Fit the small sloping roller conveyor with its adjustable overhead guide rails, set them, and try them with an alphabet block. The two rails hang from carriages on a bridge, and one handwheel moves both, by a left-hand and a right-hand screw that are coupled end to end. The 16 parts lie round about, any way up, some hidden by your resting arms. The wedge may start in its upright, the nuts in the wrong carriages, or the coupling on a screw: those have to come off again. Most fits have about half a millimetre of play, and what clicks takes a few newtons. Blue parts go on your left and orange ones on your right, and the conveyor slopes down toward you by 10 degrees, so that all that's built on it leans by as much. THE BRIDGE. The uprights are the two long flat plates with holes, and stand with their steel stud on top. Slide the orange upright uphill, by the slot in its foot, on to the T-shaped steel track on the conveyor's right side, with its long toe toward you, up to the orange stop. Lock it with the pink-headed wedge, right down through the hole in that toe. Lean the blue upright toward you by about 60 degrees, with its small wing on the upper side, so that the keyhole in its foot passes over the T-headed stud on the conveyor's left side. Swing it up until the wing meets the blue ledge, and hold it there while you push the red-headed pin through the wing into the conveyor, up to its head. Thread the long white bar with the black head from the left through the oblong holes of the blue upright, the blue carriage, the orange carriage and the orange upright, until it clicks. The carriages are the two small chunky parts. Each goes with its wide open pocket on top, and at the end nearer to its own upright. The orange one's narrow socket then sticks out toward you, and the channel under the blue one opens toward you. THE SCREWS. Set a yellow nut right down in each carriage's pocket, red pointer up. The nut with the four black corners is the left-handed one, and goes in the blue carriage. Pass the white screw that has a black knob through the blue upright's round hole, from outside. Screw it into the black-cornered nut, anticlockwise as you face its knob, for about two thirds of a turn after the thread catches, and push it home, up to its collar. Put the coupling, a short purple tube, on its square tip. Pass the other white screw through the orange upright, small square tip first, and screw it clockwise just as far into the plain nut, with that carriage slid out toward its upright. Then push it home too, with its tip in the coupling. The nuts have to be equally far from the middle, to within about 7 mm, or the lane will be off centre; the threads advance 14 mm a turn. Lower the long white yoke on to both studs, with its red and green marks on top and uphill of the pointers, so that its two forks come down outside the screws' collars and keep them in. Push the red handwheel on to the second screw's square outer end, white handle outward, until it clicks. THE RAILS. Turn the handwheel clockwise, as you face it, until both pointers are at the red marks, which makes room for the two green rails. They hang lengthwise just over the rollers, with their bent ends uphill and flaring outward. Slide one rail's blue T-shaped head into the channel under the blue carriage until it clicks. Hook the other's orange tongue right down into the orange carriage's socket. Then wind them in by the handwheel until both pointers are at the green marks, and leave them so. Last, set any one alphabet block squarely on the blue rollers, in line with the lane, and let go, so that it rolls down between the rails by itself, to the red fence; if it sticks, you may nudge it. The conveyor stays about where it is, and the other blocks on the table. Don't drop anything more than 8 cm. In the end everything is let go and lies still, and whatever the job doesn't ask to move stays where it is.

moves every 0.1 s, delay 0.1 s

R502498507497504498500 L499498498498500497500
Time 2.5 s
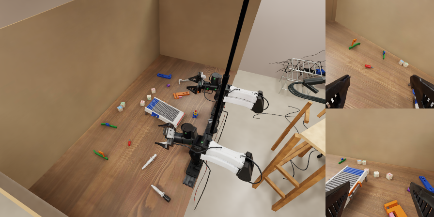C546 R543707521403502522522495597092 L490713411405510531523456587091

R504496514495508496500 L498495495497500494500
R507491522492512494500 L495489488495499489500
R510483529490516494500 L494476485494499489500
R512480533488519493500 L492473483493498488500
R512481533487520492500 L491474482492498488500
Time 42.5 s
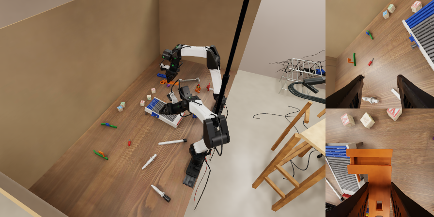C546 R511718537476595480550530581032 L499707452423558525562561548047

R491488497497500504490 L509495525489509513493
R491488497497500504490 L510491530490510514493
R490488498498500505490 L510492527491509512500
R492489498498500504490 L511491528490509513494
R495493498499500503490 L512491532489511515494
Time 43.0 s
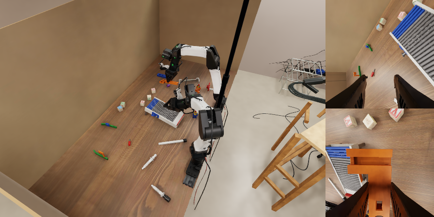C546 R510716536474594478550533580032 L504706463420551531559574531038

R497496499 L510493526491509513500
L511495526488509513500
L512494530488511514500
L511495526490509512500
L512497526487510513500
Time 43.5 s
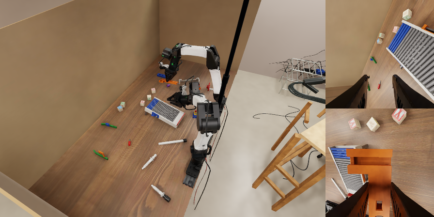C546 R509715536472593477550534580032 L510706478419542540551585512035

L513495531487511515500
L512495526489509512500
L513497526487510513500
L514495532487511515500
L512496526489509512500
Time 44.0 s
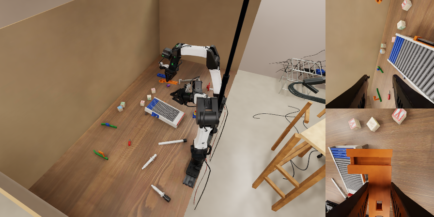C546 R509715536472593477550534580032 L515705491419535548538592496035

L513500526487510512500
L515499531488512512500
L515499530490511511500
L518501532488513512500
L520501537488515513500
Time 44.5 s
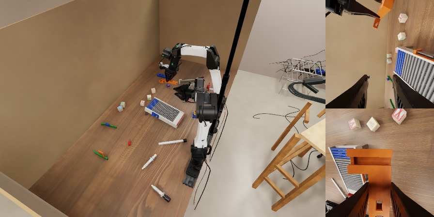C546 R509715536472593477550534580032 L519705500421530553525595483035

L518501532489513510500
L519503533488514511500
L520500538489515512500
L517501531491513510500
L517502530491512509500
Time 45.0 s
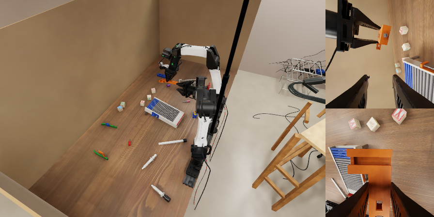C546 R509715536472593477550534580032 L525705513426526562508595470035

L515502529493511508500
L515501529495511507500
L507505521496508505500
L501508515496505503500
L496508512497503502500
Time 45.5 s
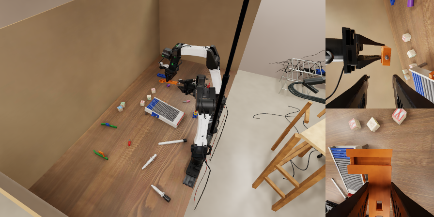C546 R509715536472593477550534580032 L527706521429524566497593463035

L495507511
L492505509
L491505508499500500500
L492505508
L492506508
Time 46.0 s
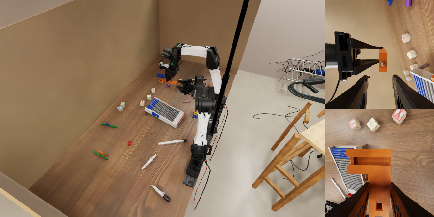C546 R509715536472593477550534580032 L525707523429525566496592462035

L494506507
L496505506
L498502506
L499501506
L499501505
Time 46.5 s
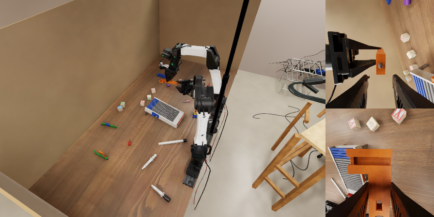C546 R509715536472593477550534580032 L523709523429525566496592460035

L499501505
L499502503
L499501502
hold
hold
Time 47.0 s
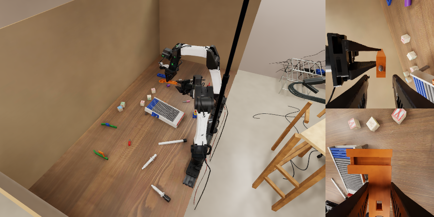C546 R509715536472593477550534580032 L523709524430525566496592461035

hold
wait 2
L494497507501500501500
L488494513502500501500
L489495511
L489499509
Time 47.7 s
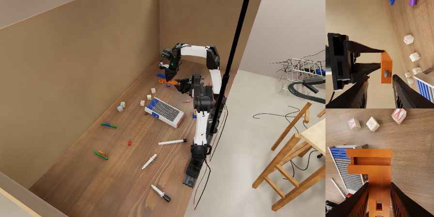C546 R509715536472593477550534580032 L519707528429523566496593463035

L491502509
L493502507
L493502506500500500500
L494502506
L494502506
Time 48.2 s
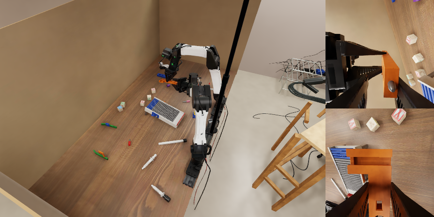C546 R509715536472593477550534580032 L516708530429523566496593463035

L496504502
L499506499499500500500
L501508498498500500500
L501512496496500500500
L501512496496500500500
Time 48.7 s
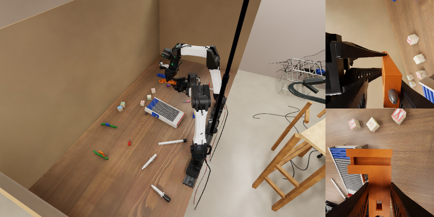C546 R509715536472593477550534580032 L515709531429523566496593463035

L502510496497500500491
L502510496497500500491
L501510496497500500495
L502509496
L501509496
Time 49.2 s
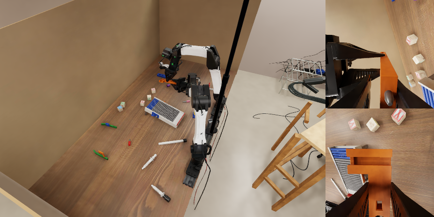C546 R509715536472593478550534580032 L515709531429524566496593463026

L501508496
L501508496497500500494
L501506497498500500494
L501503498
L501502499
hold
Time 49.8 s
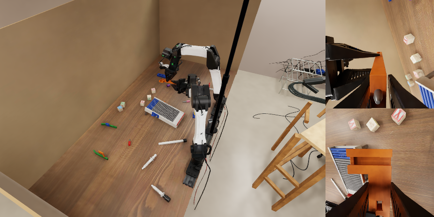C546 R509715536472593478550534580032 L515711530429525566496592461021

hold
L500500500500500500479
L500500500500500500479
L500501499499500500487
L500501499499500500487
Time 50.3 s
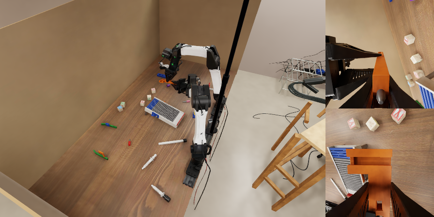C546 R509715536473593477550534580032 L515711530429525566496592461014

L500501499499500500487
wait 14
R500499500500500500514
R500499500500500500512
R502494502500500500514
R505491506 L500491504504500500490
R507485508 L500490505505500500490
R508481509 L500490504504500500490
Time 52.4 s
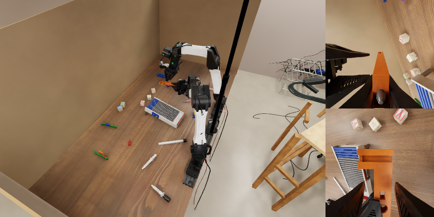C546 R510711535472593476549535580046 L515713529429527565496591458014

R506488510 L503491500506496497490
R504496510 L507491496508492493490
R503503507 L507489493512488488490
R503504506 L509483492518485485490
R503504507 L508480492522482482490
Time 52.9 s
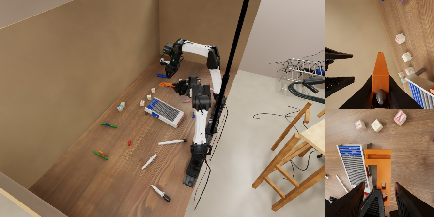C546 R510707536471593476548535580046 L517716527427532561507591460014

R503504507 L506480491523480481490
R503504506 L506482492524479480490
R502504504 L507484493524478480490
R502504502 L507486494524478480490
R501504502 L507488494525478481490
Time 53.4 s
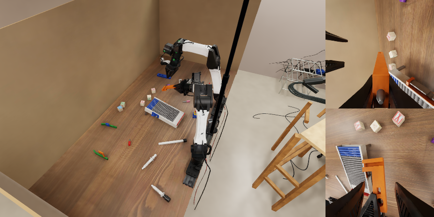C546 R511707537471593477548535580046 L520716523424543548536590476014

R501504502 L507493495524479481490
R501504502 L507498494521479482490
R501503502 L509501495520480482490
R501502501 L511503496520480481490
L511503496519480481490
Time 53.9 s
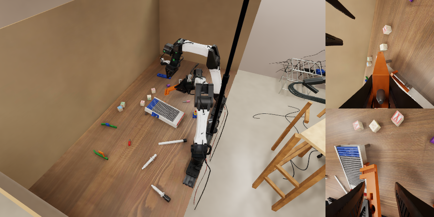C546 R511708538472593477549534580046 L522716517425555536560580503014

L511504496519480481490
L509505496519480481490
L508507494518480482490
L507508493516479482490
L505509492515479482490
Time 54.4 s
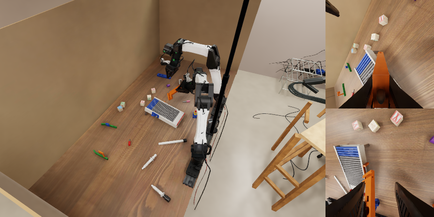C546 R511708538472593478549534580046 L525718511432567528573561530014

L503509493515478482490
L502508492514478482490
L501507491514478483490
L501507489514478483490
L504509487512478483490
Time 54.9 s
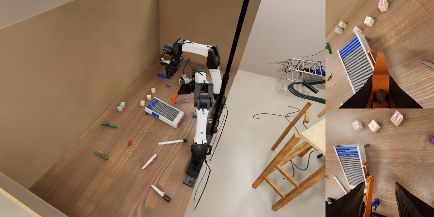C546 R511708538472593478549534580046 L527722508441577524574540553014

L505510483510478483490
L506509484511479483490
L506507485512479483490
L505503486513480483490
L505498488514480484490
